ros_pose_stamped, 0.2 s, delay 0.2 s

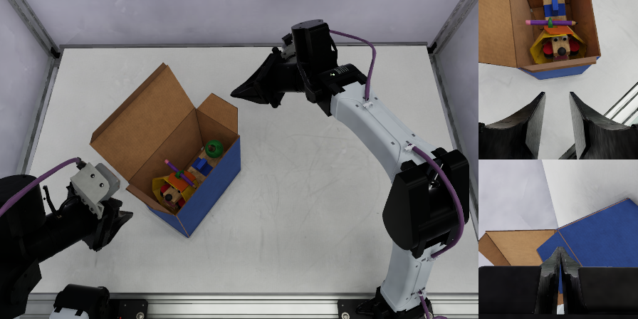R 438 8 224, 38 77 -51, -22 -46 -86, 0. L 171 215 240, 62 -56 -55, -68 -73 -3, 28. Camera -25 -3 869, 42 1 -91, 0 -100 -1
right_pose: {position: {x: 0.4377, y: 0.0078, z: 0.2236}, orientation: {x: -0.847, y: 0.195, z: -0.112, w: 0.482}}
right_gripper: {position: 0.0000}
left_pose: {position: {x: 0.1715, y: 0.2151, z: 0.2397}, orientation: {x: 0.815, y: -0.330, z: 0.446, w: 0.163}}
left_gripper: {position: 0.0278}

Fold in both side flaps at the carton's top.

right_pose: {position: {x: 0.4375, y: 0.0077, z: 0.2246}, orientation: {x: -0.846, y: 0.195, z: -0.113, w: 0.483}}
left_pose: {position: {x: 0.1668, y: 0.2157, z: 0.2332}, orientation: {x: 0.825, y: -0.329, z: 0.428, w: 0.168}}
left_gripper: {position: 0.0280}
